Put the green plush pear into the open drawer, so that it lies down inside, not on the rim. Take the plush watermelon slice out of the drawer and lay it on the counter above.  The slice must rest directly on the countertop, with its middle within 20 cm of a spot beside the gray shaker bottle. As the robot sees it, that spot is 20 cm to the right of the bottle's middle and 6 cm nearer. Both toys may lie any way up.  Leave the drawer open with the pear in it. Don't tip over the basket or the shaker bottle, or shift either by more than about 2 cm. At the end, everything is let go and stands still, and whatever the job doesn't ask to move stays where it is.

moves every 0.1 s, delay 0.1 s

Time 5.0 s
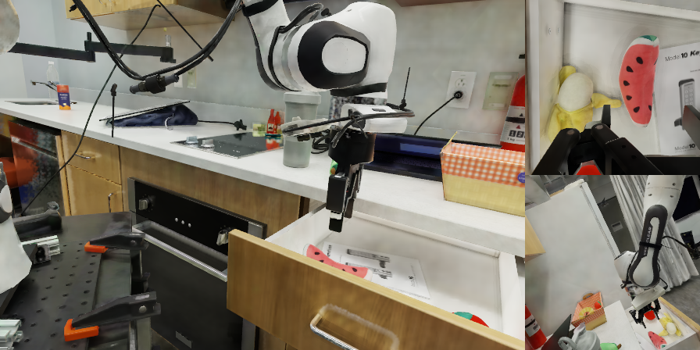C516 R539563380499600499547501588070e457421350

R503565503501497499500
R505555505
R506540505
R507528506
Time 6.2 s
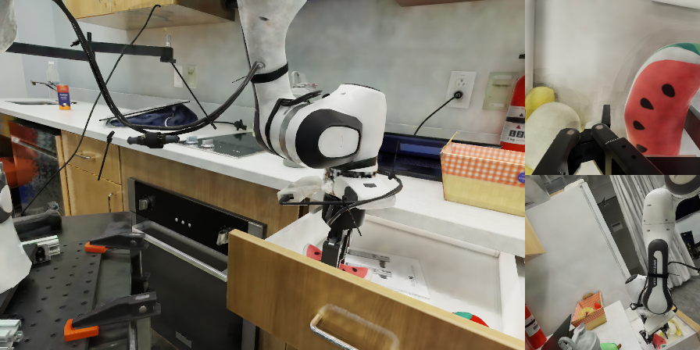C516 R539587381499600500545500589070e471434352

hold
hold
hold
R498500498
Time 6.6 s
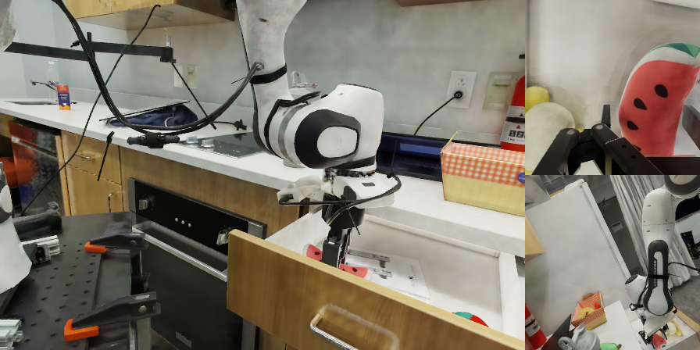C516 R540587382500600500545500589070e471434353

R498500498
R498500499
R498500500
hold
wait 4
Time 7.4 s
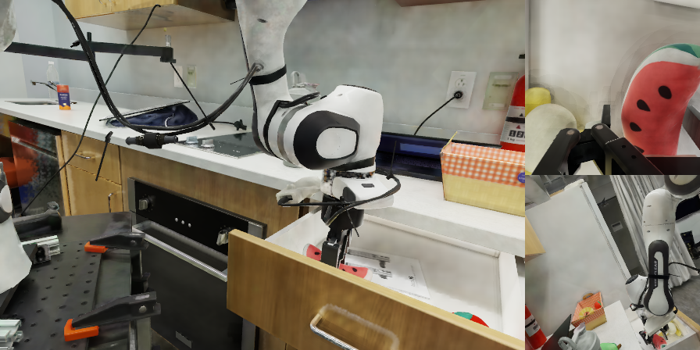C516 R539587381500600500545500589070e471434353

R500498500500500500460
R500498500500500500460
R500498500500500500460
R500498500500500500460
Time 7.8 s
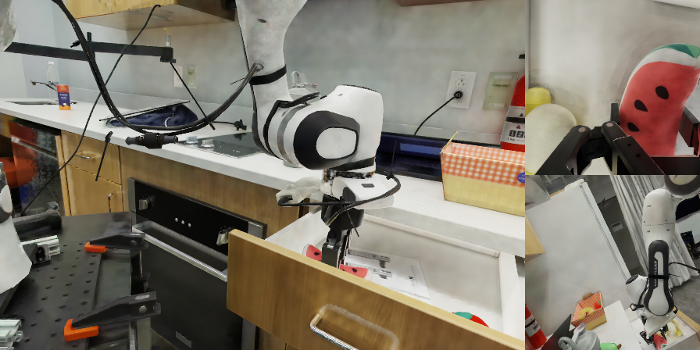C516 R539587381500600500545500589046e471434353

R499499499500500501460
R498499499500500501460
R499485499500500501460
R499472499500500501460
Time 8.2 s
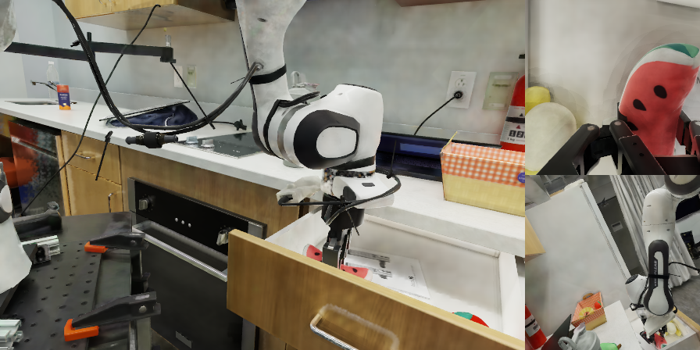C516 R539587381500600500545500589045e470433353

R499447500
R498426501
R499410504
R498402506
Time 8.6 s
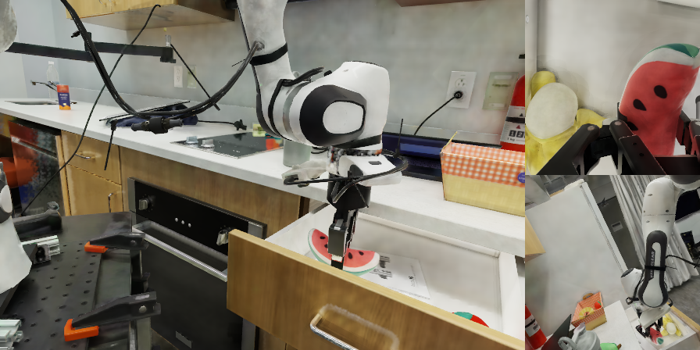C516 R542572382501600499545500589044e463426352

R500406511
R501414515
R504431518502499502490
R509446521502498502490
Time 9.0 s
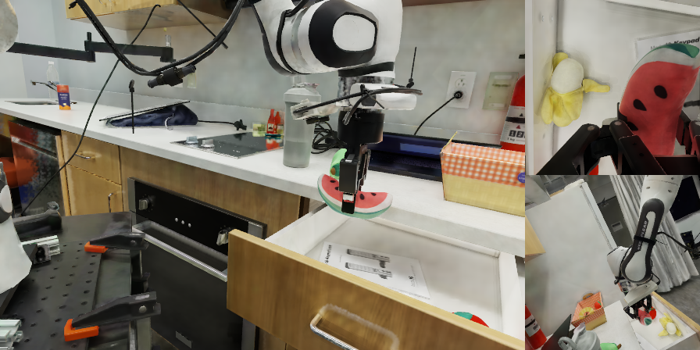C516 R544546385502600498546501589044e451416350

R507468517503498502490
R505484513503498503490
R502495509503499503490
R501498507503499503490
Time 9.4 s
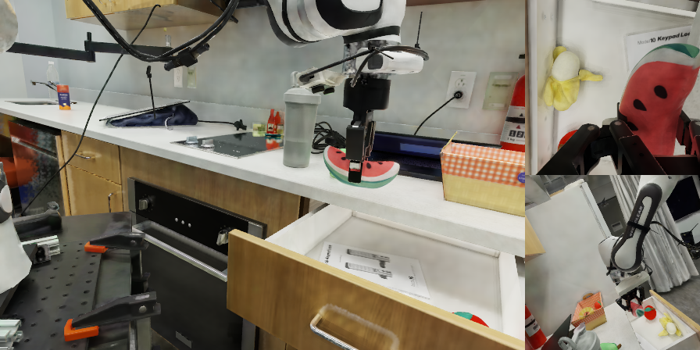C516 R545538387502600498546501589044e448414350

R501498508503499503490
R501498508503499503490
R502498507502498502490
R503500505
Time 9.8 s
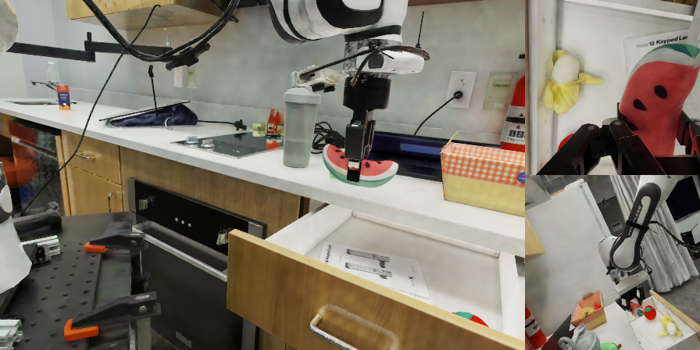C516 R545537388500600499546500589044e448414350

R502501504
R502502502
R501502500
hold
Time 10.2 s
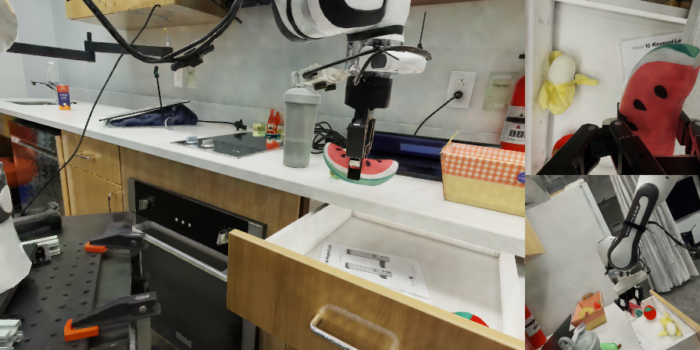C516 R546537389500600500544500590044e448414351

hold
hold
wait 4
R510498512500497500490
R520497525500494500490
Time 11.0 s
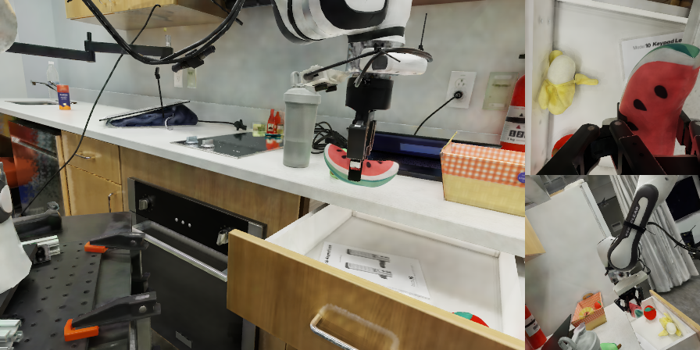C516 R546537389500600500544500590044e450415351

R534498542500488500490
R546501554500483500490
R549512554500484500490
R549522550499488500490
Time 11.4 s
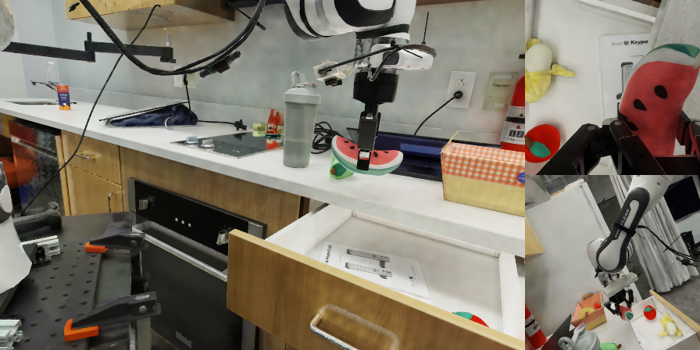C516 R554535403500600502532498595044e456420355

R539531533498493500490
R530535520498496500490
R520531508
R514524501
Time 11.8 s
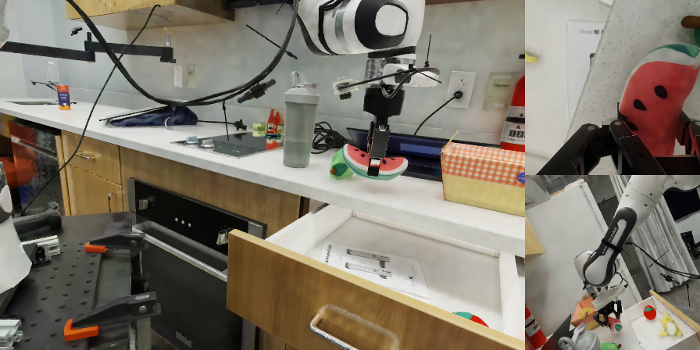C516 R562544413499600502526499597044e465429360

R511513498
R509506497
R508502497
R507501497
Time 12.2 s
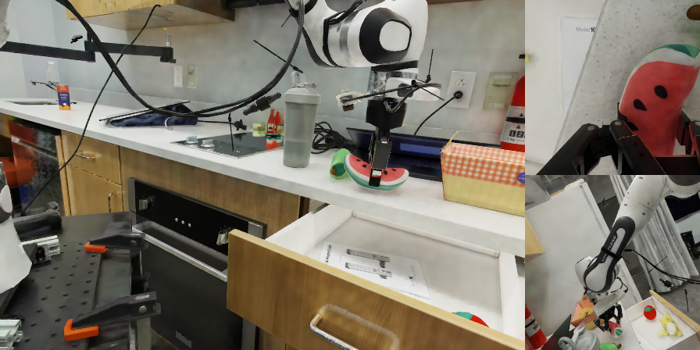C516 R563547413498600502526499597044e467432360

R506501497
R505502497
R504502498
R503502499
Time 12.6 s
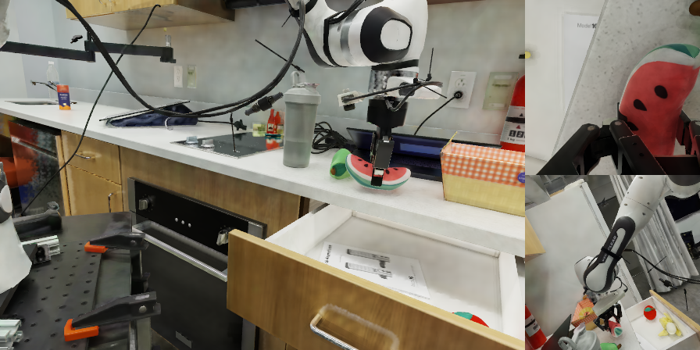C516 R564546412499600500525500597044e468433360

R503502500
R502501501
hold
hold
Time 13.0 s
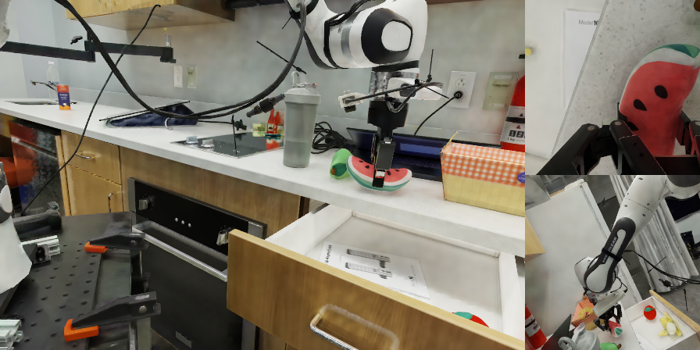C516 R565547412500600500524500597044e468433360

hold
hold
hold
hold
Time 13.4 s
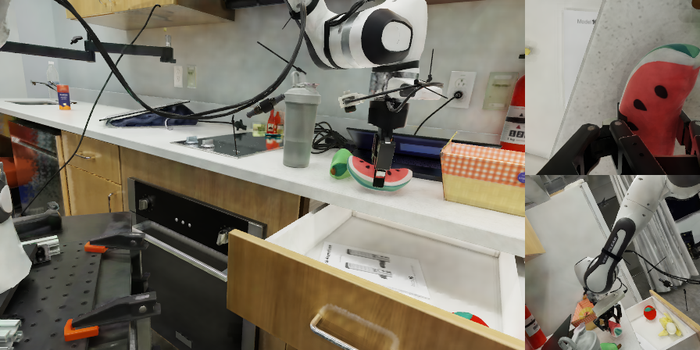C516 R565547412500600500525500597044e468433360

R499500500500500501537
R499500500500500501537
R499499500500500501537
R499499500500500501530
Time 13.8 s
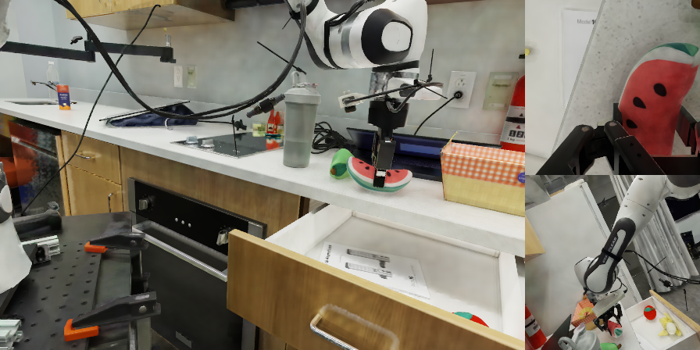C516 R565547412500600500525500597061e468433360

R499485501500500501520
R498471503500500501511
R495458513501497501500
R490448523501493501500
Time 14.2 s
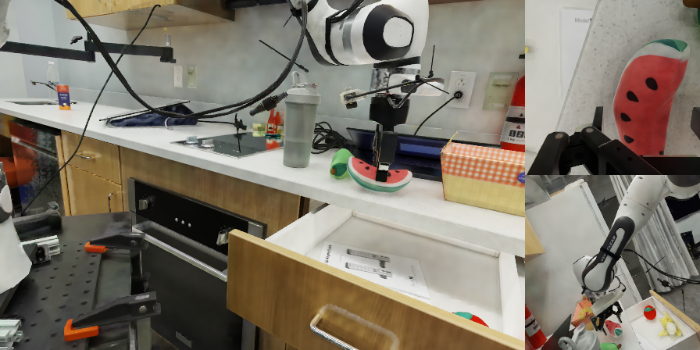C516 R566543414500600500525499597082e467432361

R487454525503482502500
R486463524505473503500
R487475519506466504500
R488484516507464505500
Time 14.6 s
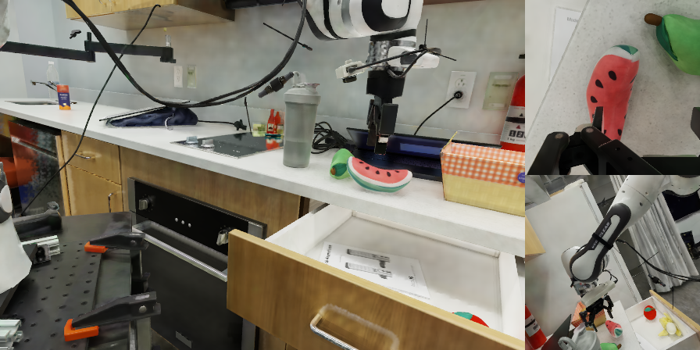C516 R564531423500600503505497600082e466430361

R489488516508463505500
R490489518509462506500
R491491521509461506500
R492492523510461506500
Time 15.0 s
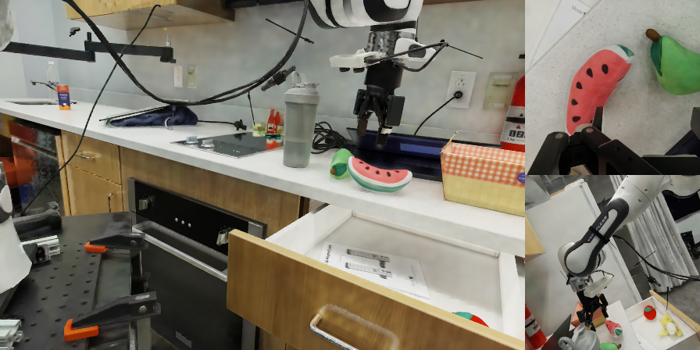C516 R562527427495600507469492595082e467431360

R493493525510462505500
R493493526510462505500
R492492528510463505500
R492491530510464506500
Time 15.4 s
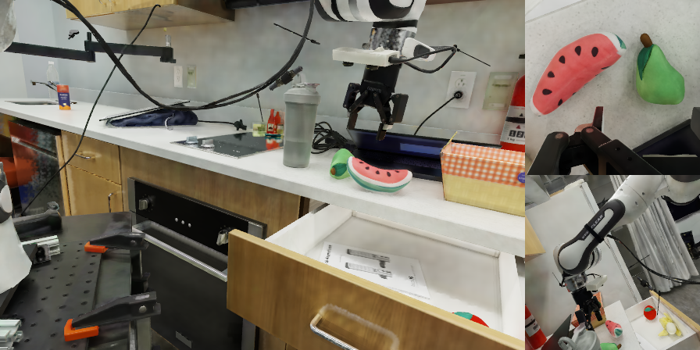C516 R560525433488599510438485577082e469435360

R494494523508474505500
R498497515506484503500
R499499509504491502500
R498500506503494502500
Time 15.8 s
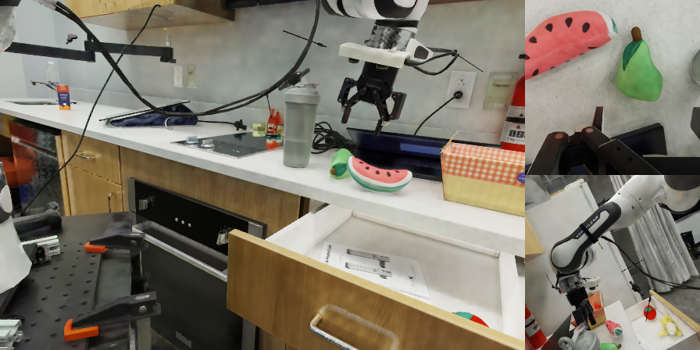C516 R559524437484598513426479563082e472439361

R497499505502495502500
R496498505502495502500
R496498505502497501500
R497499505
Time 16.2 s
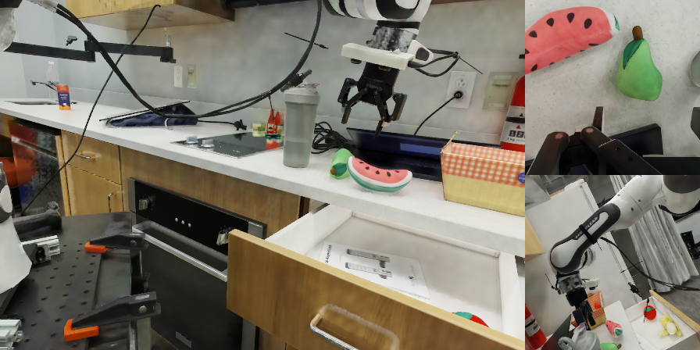C516 R559523438482597513423478560082e473440362

R498500502
hold
hold
R501500498
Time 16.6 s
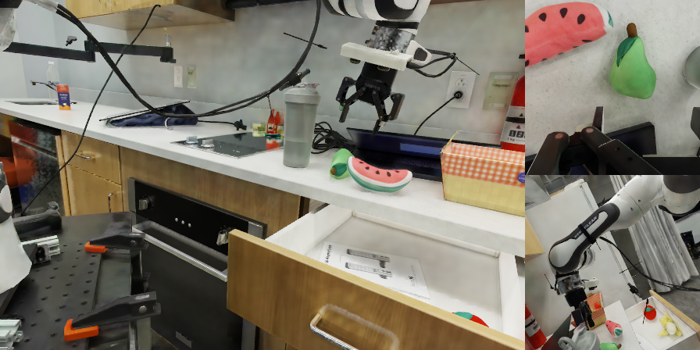C516 R558523439481597514423476559082e473440362

hold
hold
hold
hold
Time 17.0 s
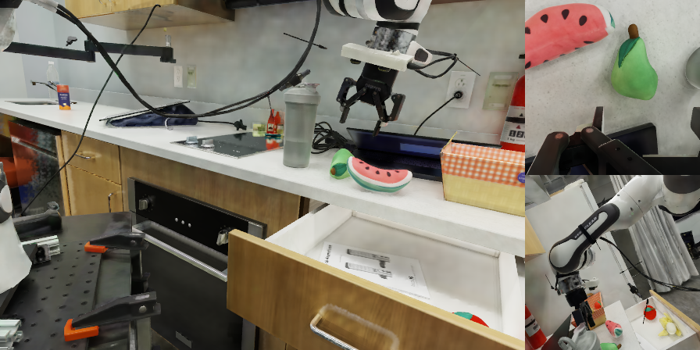C516 R559523439482597514423477560082e473440362

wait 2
R495520498500502501500
R490542497501505502500
R487555498501505502500
R485560499501504502500
R486550501500503502500
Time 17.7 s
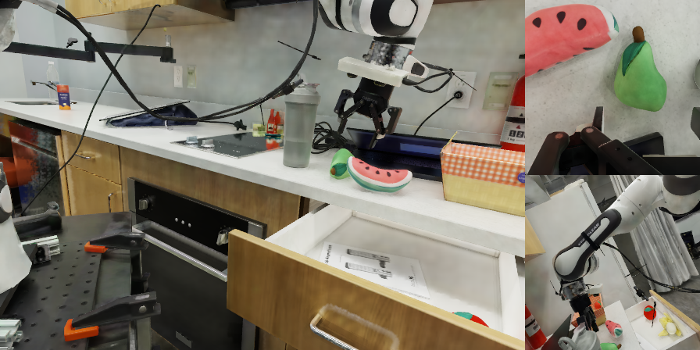C516 R557535438481597515425476561082e473441362

R488537502
R492525503
R494518503
R495511503
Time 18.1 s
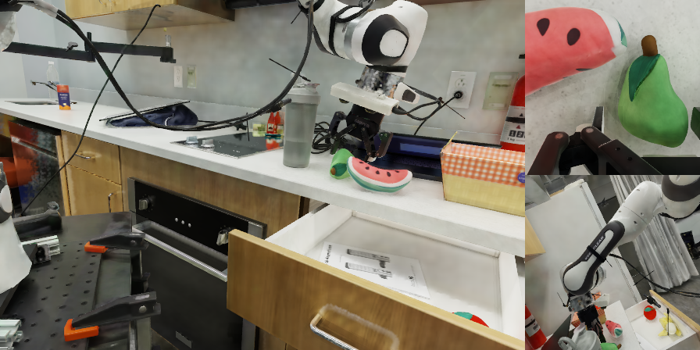C516 R554544439479597515425474561082e475443362

R496508502
R497506502
R497505502
R497505502
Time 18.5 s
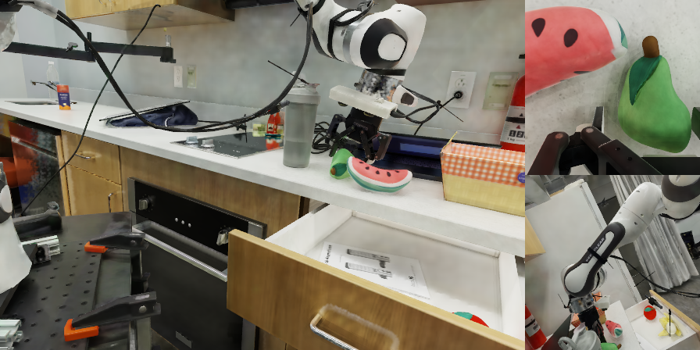C516 R554545439479597516425474561082e475443362

R497504501
R498503501
hold
hold
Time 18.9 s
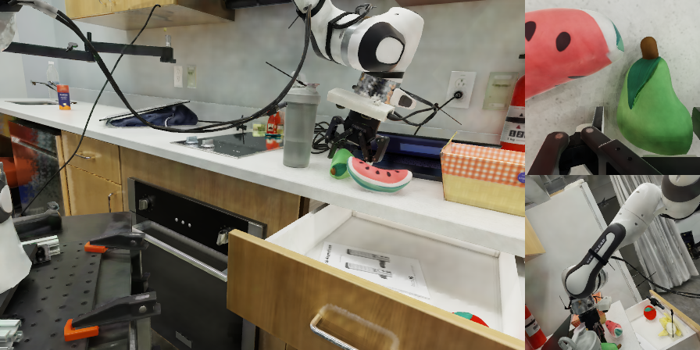C516 R553547439480597516427474563082e475443362

hold
hold
R501499498
R501500498
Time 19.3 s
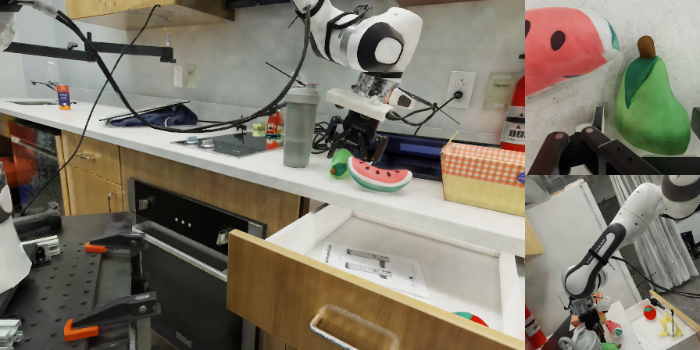C516 R553547440480597516427475563082e475443362

R501500498
hold
hold
hold
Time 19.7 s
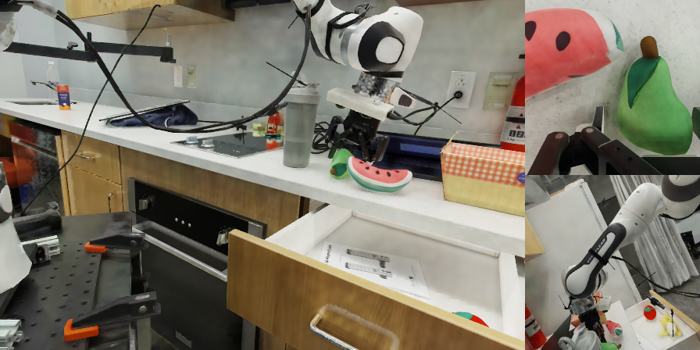C516 R554546439480597516426475563082e475443361

hold
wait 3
R500500500500500500460
R500499500500500500460
R500499500500500500460
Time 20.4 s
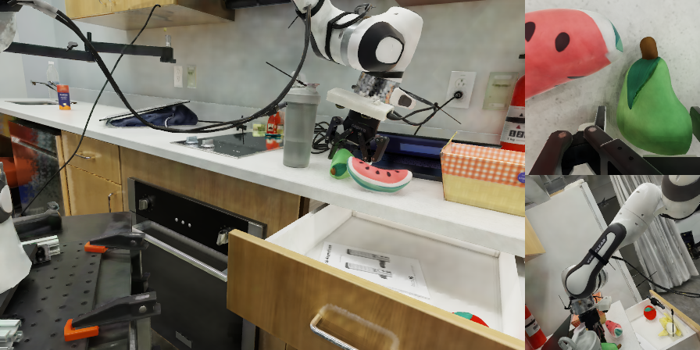C516 R554546439480597516426475563068e475443361

R500499500500500500460
R500499500500500500460
R500500498500500500460
R502488496500500500460
